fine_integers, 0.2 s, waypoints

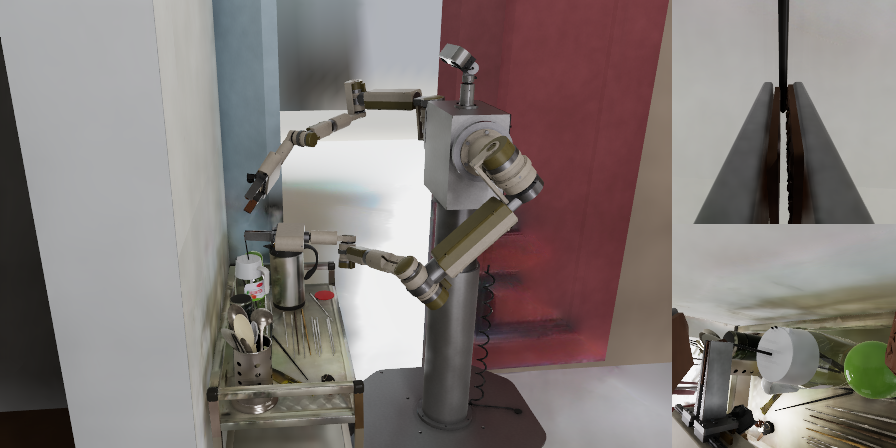R 652 -156 397, 51 65 -57, 10 -70 -71, 84. L 649 7 345, 100 -8 4, 8 100 1, 2. Camera 552 1717 1000, -9 -93 -34, -100 10 0
65193,-15650,39670,-22506,1464,-6644,8400,64930,651,34474,637,15295,-570,192

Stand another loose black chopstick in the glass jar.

65194,-15650,39671,-22505,1465,-6651,8400,64434,681,30676,622,15310,-542,0
